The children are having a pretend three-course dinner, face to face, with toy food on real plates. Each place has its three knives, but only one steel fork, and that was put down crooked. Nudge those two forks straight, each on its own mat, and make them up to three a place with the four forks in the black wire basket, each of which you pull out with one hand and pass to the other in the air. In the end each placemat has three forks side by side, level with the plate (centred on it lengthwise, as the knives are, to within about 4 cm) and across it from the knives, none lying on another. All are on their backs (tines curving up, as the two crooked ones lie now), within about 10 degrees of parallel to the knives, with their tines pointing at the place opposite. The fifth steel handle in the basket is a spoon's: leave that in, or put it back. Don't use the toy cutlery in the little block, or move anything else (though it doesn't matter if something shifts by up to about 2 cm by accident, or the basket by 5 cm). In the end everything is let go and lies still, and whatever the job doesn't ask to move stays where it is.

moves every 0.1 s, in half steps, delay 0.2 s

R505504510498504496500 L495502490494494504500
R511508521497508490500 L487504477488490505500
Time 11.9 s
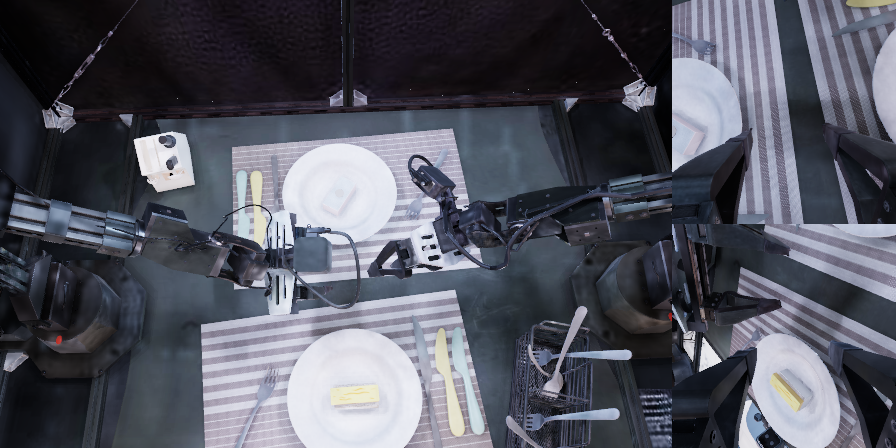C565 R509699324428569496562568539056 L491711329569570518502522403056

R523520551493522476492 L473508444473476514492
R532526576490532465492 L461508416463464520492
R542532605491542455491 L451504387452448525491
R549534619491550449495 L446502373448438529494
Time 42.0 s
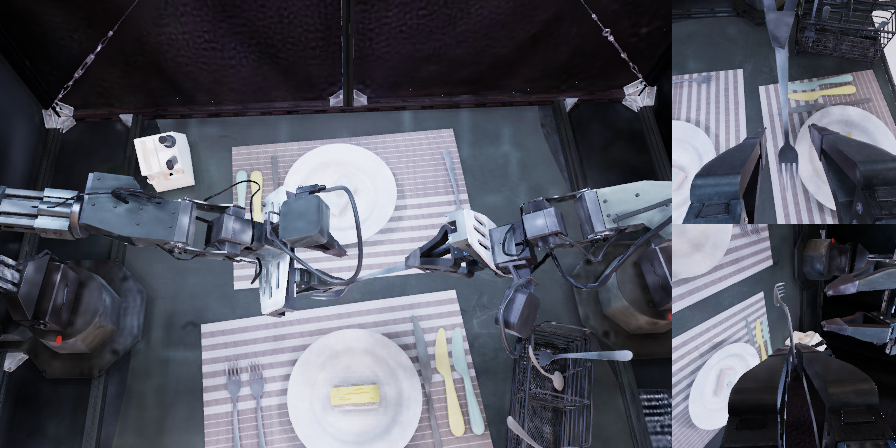C565 R516669313417555497445417496002 L497670314580560502503499400033

R498494500 L504494504
R498494498 L504494504
R498496498 L504492504
R498496500 L504494504
R498492498 L504494504
R498492500 L508494504
R498492500 L512496505
R498494500 L528500504
R500494500 L540504504498498496500
R498492500 L548508505
R498494500 L550508507498498496500
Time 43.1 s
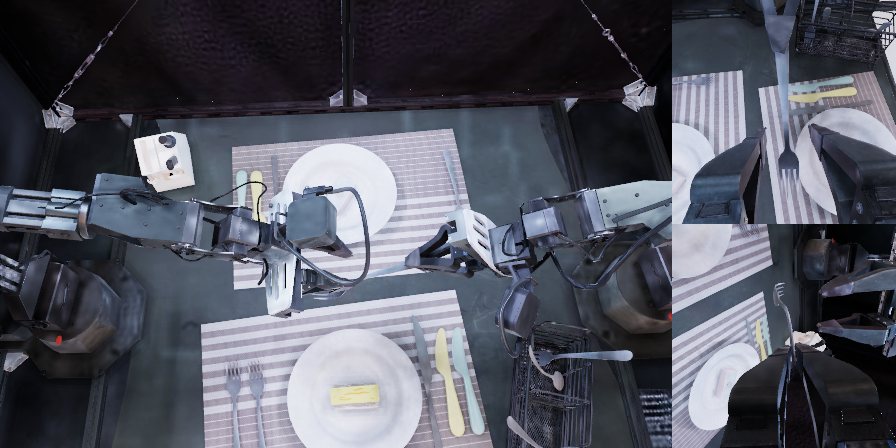C565 R515669313417555497445417496002 L501672313580560502502499400033

R498494500 L544510507
R498492498 L538510506498498496500
R498492500 L530506504
R500494498 L526502506
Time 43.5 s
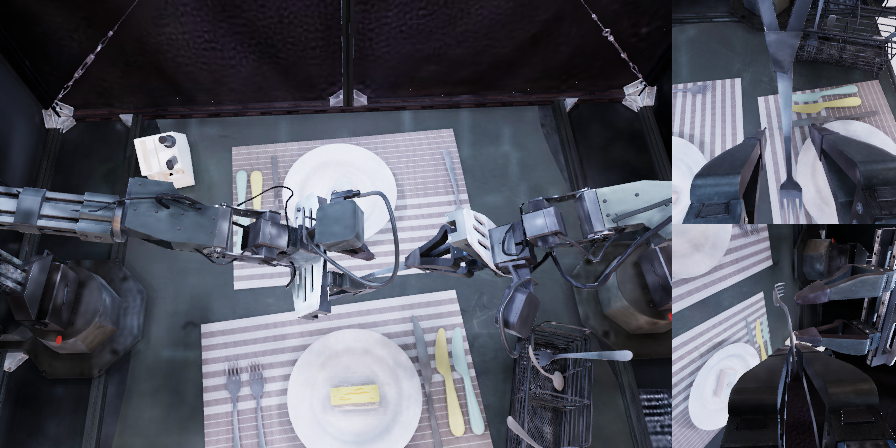C565 R515669313417555497445417496002 L508675314580560502503499400033

R500494500 L518496505
R498492500 L514494505
R498492500 L508494504500498498466
R500494500 L504492504500498498466
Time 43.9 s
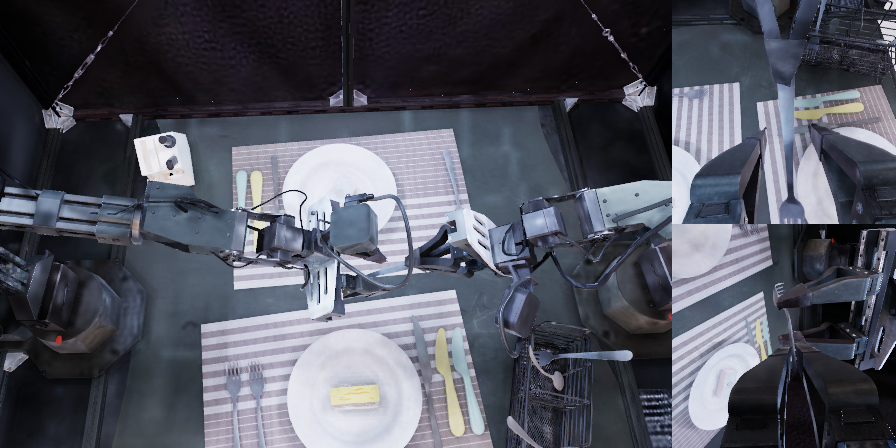C565 R515669313417555497445417496002 L511677314580559501503498400033

R498494500 L504490504500498498480
R498494500 L504488502
R500494498 L502492502
R500494498 L504488502
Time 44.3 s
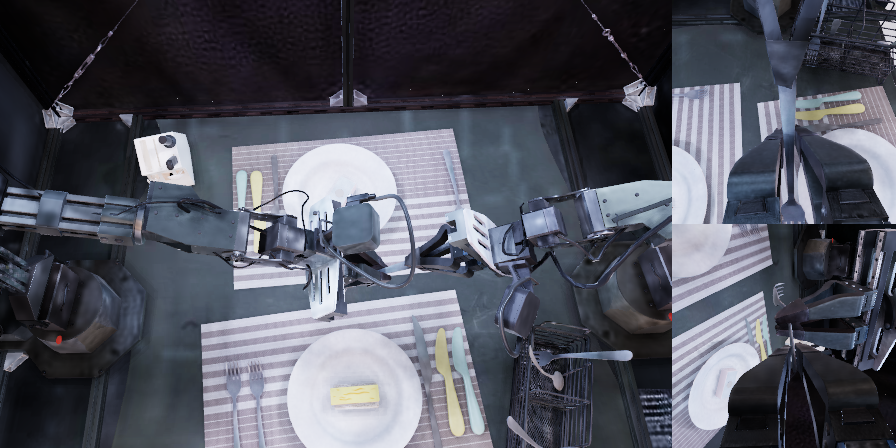C565 R515669314417555497445417496002 L511677314580560502504498400005

R500494498 L502490500
R498492498 L502490500
R498494498500500502519 L502490500
R498492498500500502519 L502490502
R498492498498500502514 L504488502
R500494498 L502492500
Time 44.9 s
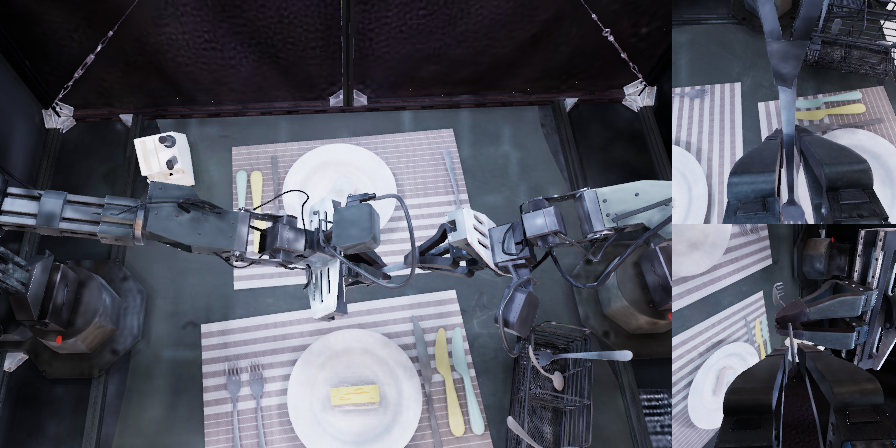C565 R515669314417555498445417496017 L511677314580559502504498400005

R498496498 L502492500
R500494498 L502492502
R500494498 L502492500
R504492500 L502494500
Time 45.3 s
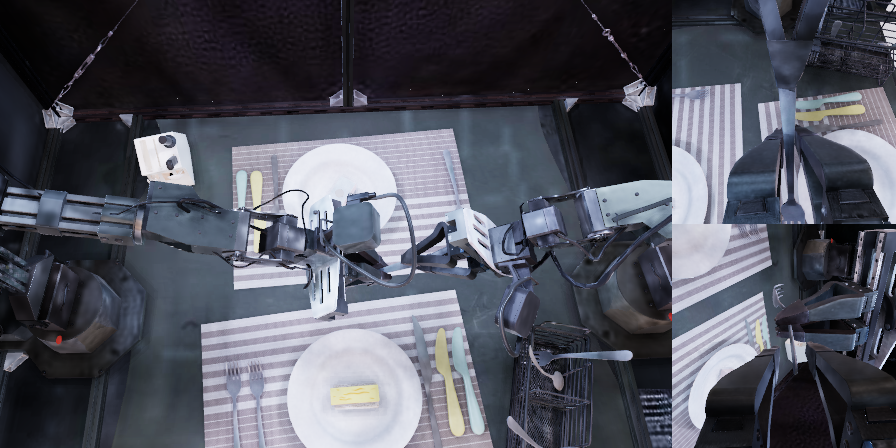C565 R515669313417555497445417497019 L511676314581559502504498400005

R510488501 L502494502
R524480501 L498498500
R538474500500500498500 L494500502
R547478489503496488505 L477512491506508504496
R549484477503490480506 L459524480511514511496
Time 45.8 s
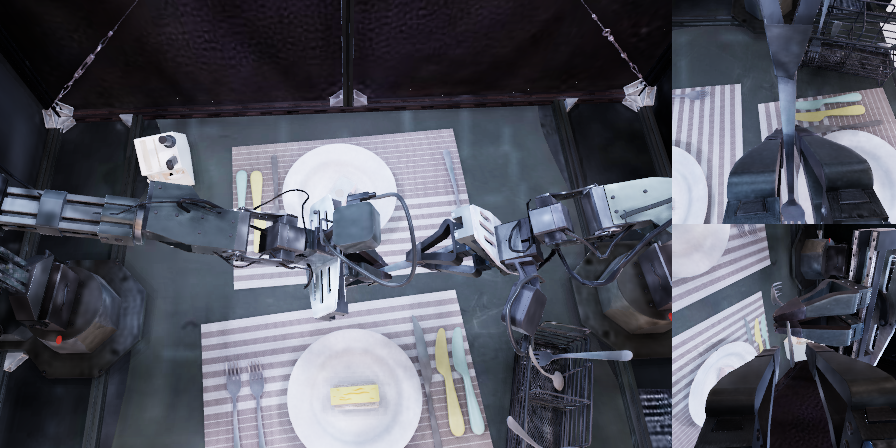C565 R518666314417555497445416497019 L512676314581559502504498400005

R543498456506480464505 L434536458519526519496
R537510446507474452500 L417546441525536526496
R532520436503470444500 L404554428528546532496
R530528432504468438500 L398560424528550534496
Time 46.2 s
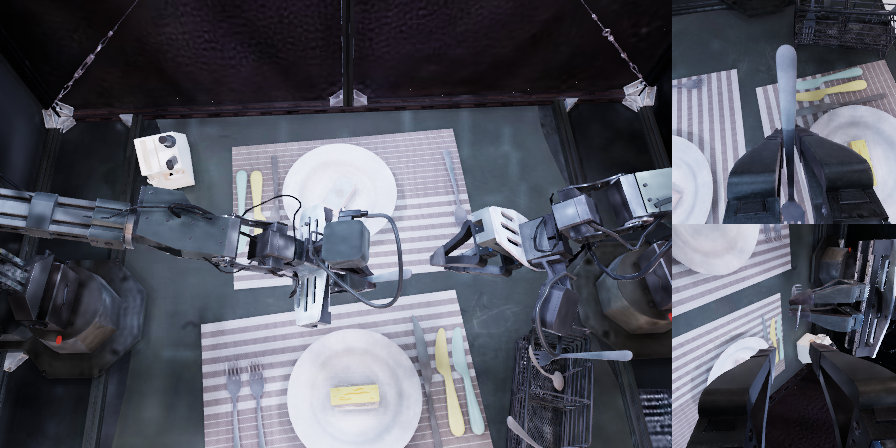C565 R526665309429570493431428488026 L503683310574567499491508401005

R530530430502466438500 L396560422526554534496
R532526428502464438500 L396562424524556533496
R532528430500464438500 L396564424522558533496
R532526430498462438500 L396564426520558533496
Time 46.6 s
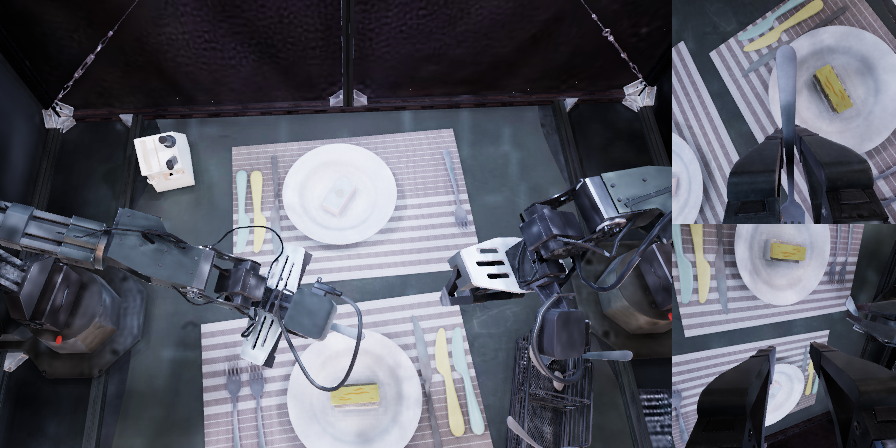C565 R530671298461591484414458472026 L486693297557581490457520412005

R534522430494462440500 L394564426516560533496
R536522430492460439500 L394562426514562531496
R536522430490460439505 L394564426510564531496
R538520430488460439505 L394564426508564529496
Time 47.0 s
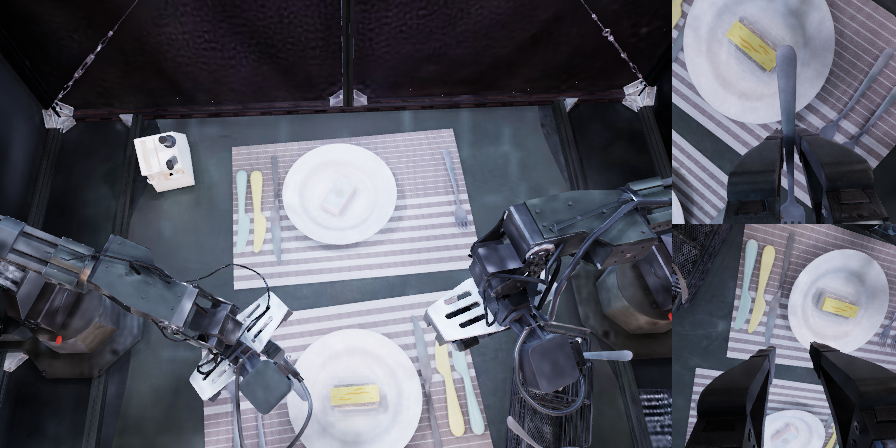C565 R535676287501597477412490454026 L469703284536592483425517436005

R538520432485462441500 L394568430506562528496
R538518434483462443500 L396570432502560528496
R535518446485470455500 L415564447501548524496
R533518456486476465500 L430560460499536520496
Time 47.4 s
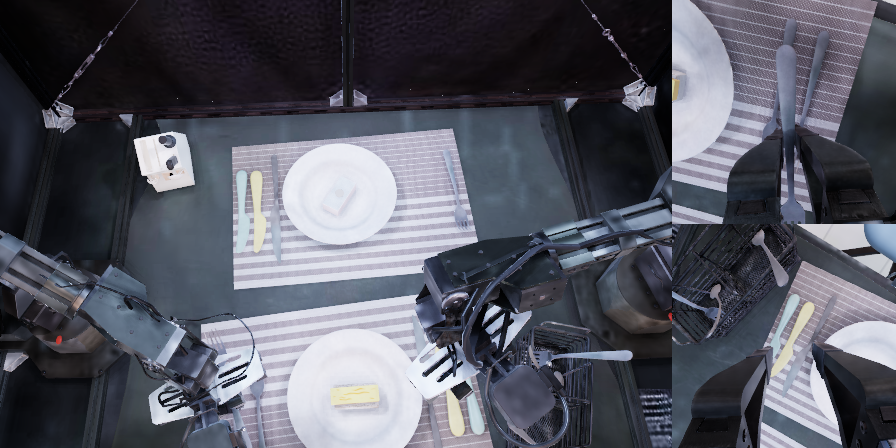C565 R539681276540588474425516436030 L453713272514596477405507470005

R526512473491484479500 L455546477499520512496
R519506485495488488500 L473532490500510508496
R515496491496492496500 L482520497502504506496
R512492495496494500500 L484514501
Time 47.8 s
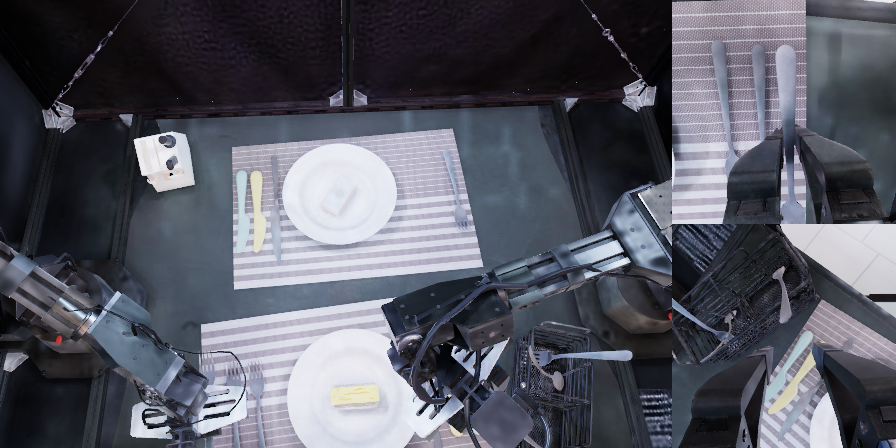C565 R542686271555579474433524429030 L446720267504597474401500485005

R510488495496496500500 L488510501
R512488497 L488508501
R512488497 L488508501
R512490497 L486508499
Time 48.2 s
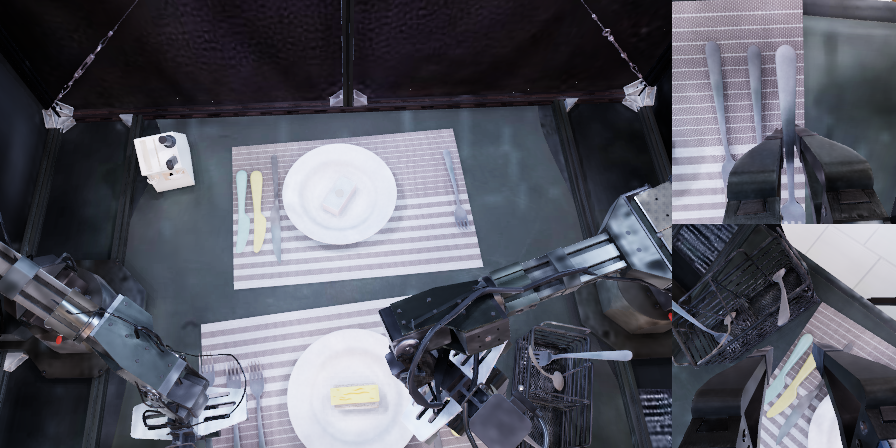C565 R542686270556579474434523429030 L446721267503597475401499485005

R512490499 L488508501
R512490499 L488508501
R512490499 L488508501
R512490499 L488506501
R512490499 L488508501
R512490497 L488506501
R510490499 L488508501
R514490499502504498500 L488514501
R516492497508510494500 L486522499
R520498495525534487500 L484540499500504502496
R526500494539552482500 L480554499
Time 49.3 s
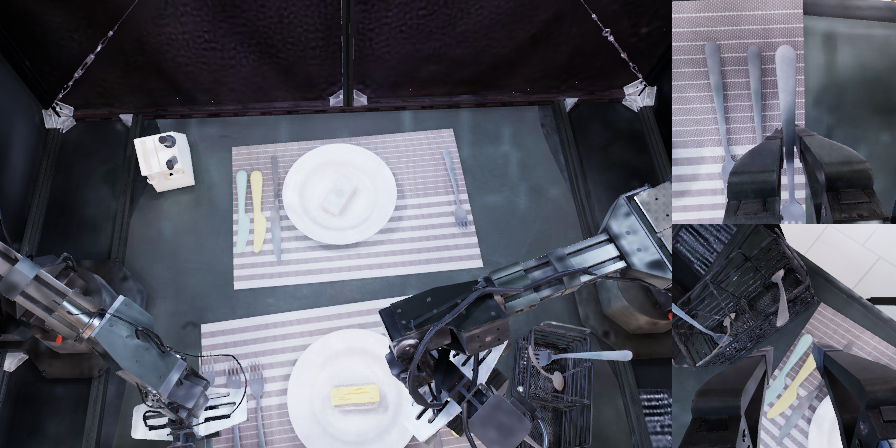C565 R542687270555579474431526432030 L446722266503597475401499485005

R532504494549570477500 L478562499
R537502492556578475500 L480560501
R537502492549570479500 L482550501
R537504492541558484500 L484540501
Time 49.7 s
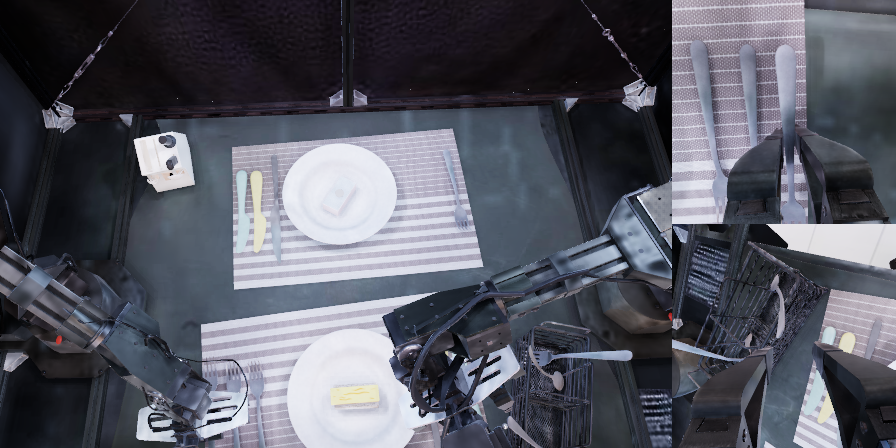C565 R545690269556579474417552478030 L445731266504597474401500486005

R537506492525536489500 L484526501
R533508492512518495500 L484518501
R531506492504506498500 L484514501
R529504492 L484510501
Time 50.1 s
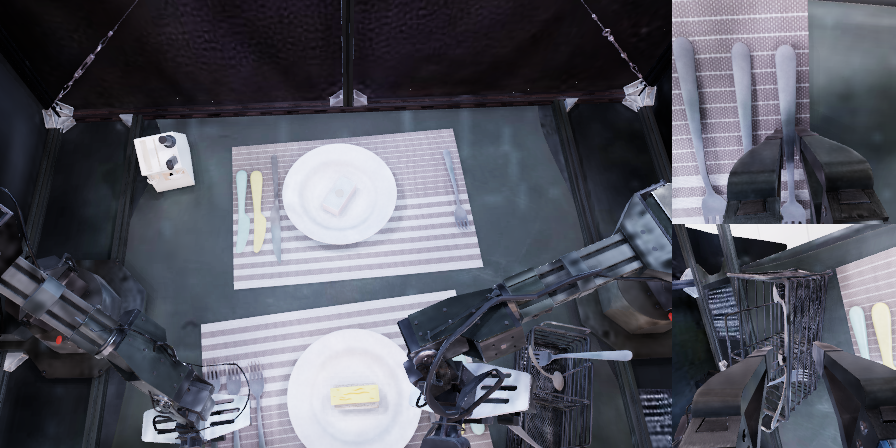C565 R548694268555579474421560513030 L445735266504596474401500486005

R526498494 L484508503500502504514
R522494493 L484508503500502504514
R518490495498496502469 L484508503502502504511
R516486497498496502469 L486508503
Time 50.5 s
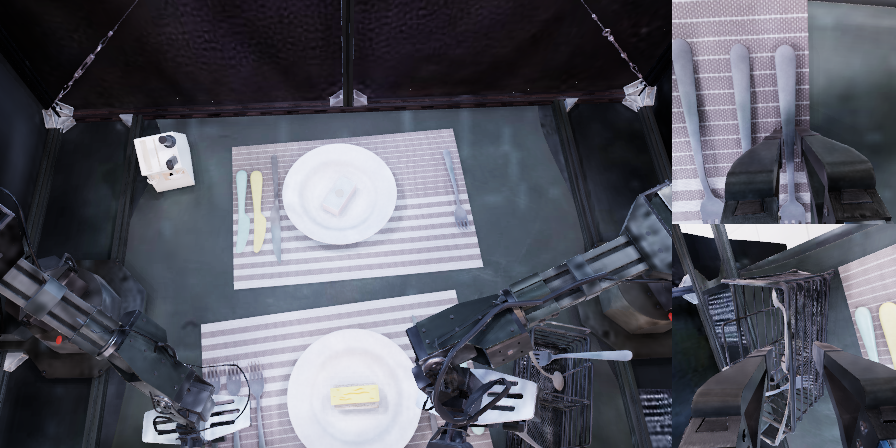C565 R550696267555579474421560515030 L445735266503596473401500486015

R516486499498496502483 L484508505
R514486499 L486508505
R514486499 L486508505
R514486499 L486508505
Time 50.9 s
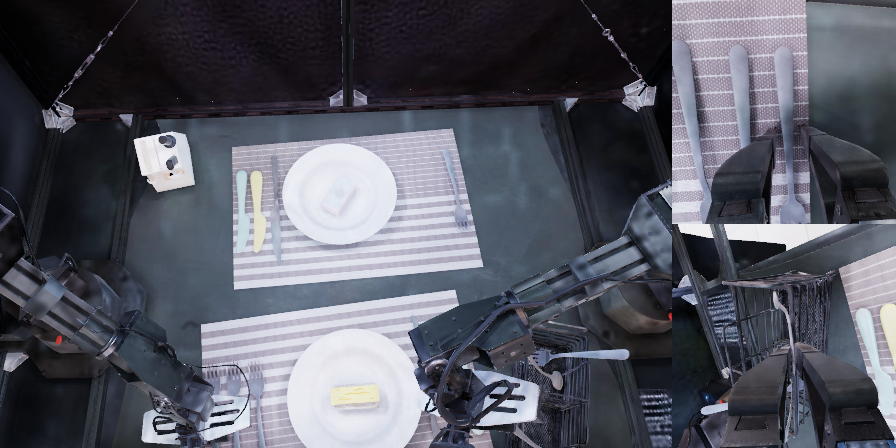C565 R550697267555579474421559515002 L445735266504596473401500486017

R514486499 L486504505
R514486499 L486500505
R514486499 L486478505
R514486499 L486458505
R510484499 L501428510500494498500
R508482500500498502499 L513412521500484496500
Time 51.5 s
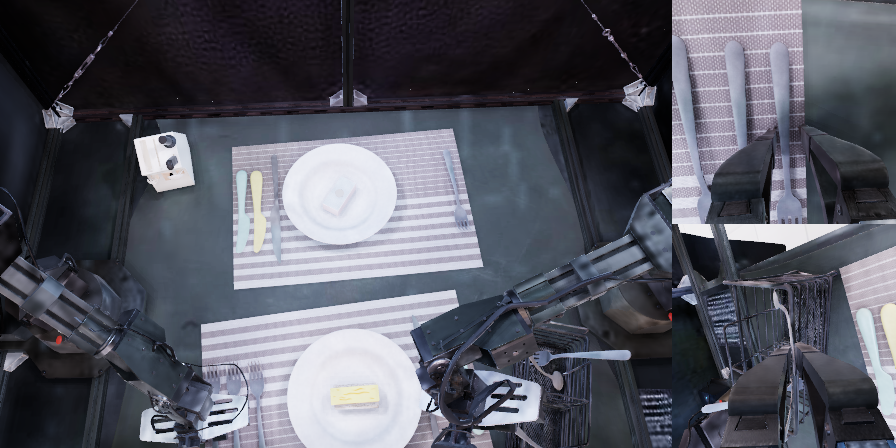C565 R551696266554580474421559515002 L443732267502597475401498486017

R504470500502500506499 L536402538501468488505
R502458498501500512499 L555402557501452482505
R500446498503500518499 L568404568497442478505
R498438496505500520499 L574408575495436476500
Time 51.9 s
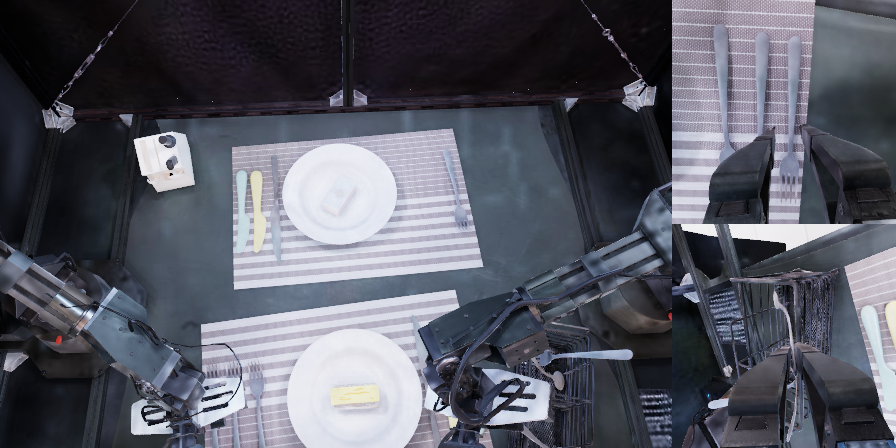C565 R552692267553581475419557515002 L449717272512596476405504469021

R506430498506502526499 L578408577492434471505
R514424501506504532499 L580408577490434471500
R528414500505506542499 L580406575486436469500
R538412500507508549499 L582406577484436467500
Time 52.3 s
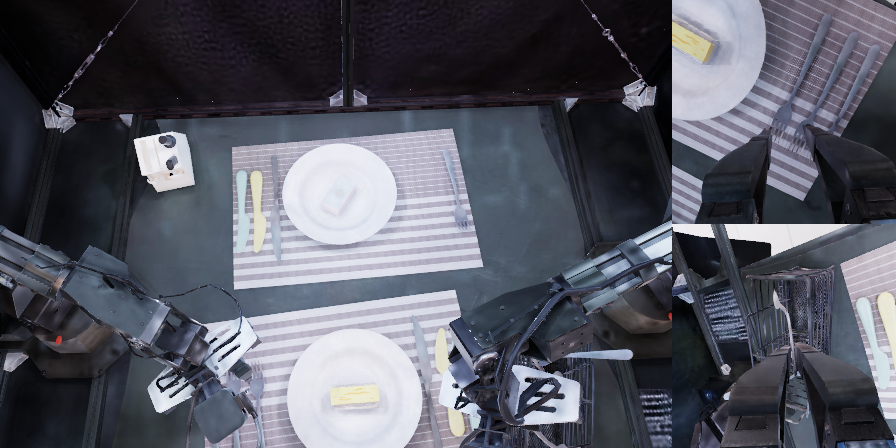C565 R554681267541589478412545519002 L462701284536592482427516434026

R546410503507508553499 L582406577480438465505
R550412505509508553499 L582406577476440465505
R542406508509506549499 L582404577472442462505
R536402508507504543499 L582402577470444460500
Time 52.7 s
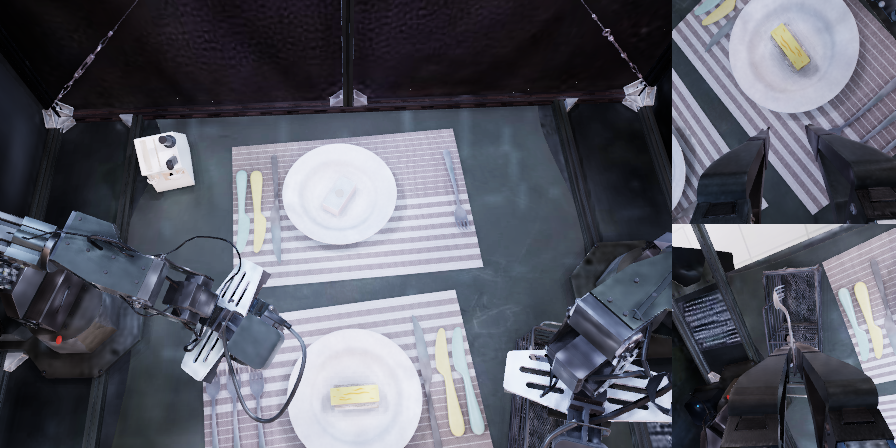C565 R562664267510598480404515525002 L477686297558581490462517409030

R509404517506500538499 L576412571472452462500
R489410523504498536499 L570422562476458467500
R453448541506496538499 L557452546483472477500
R429482556508494541499 L548474531489482485500
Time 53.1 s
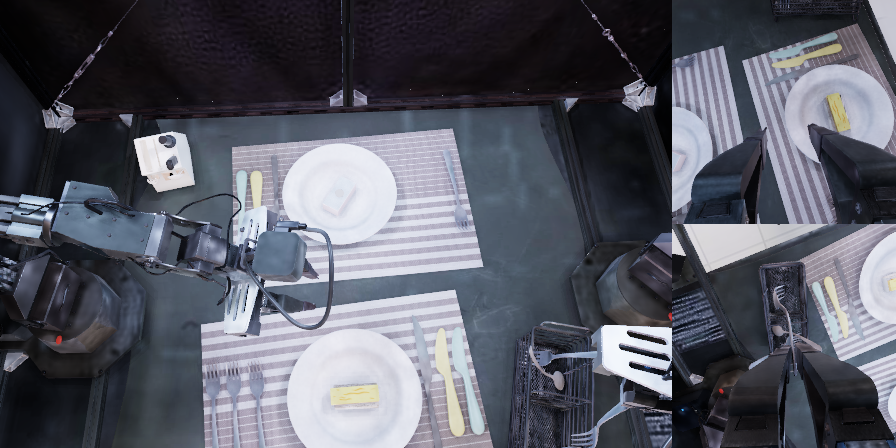C565 R567648270487598484403491524002 L490671310576565499495504400032

R406520569509494545499 L533496516494492492500
R393544580511496545499 L525506510498496496500
R389556584513494545499 L518506503
R389558584515494545499 L512504503
